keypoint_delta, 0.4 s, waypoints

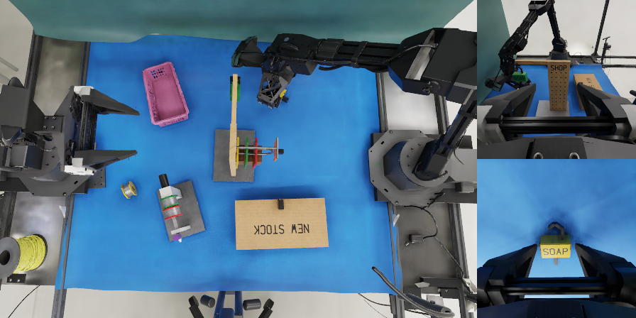R 117 752 333, 12 99 -6, 50 -1 87, 60. L -190 480 140, 100 6 0, 0 -1 -100, 65. Camera 771, 1 98 19, 100 -1 0

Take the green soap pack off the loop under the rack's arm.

R491467496445504547444495547 L500500500500500500500500500
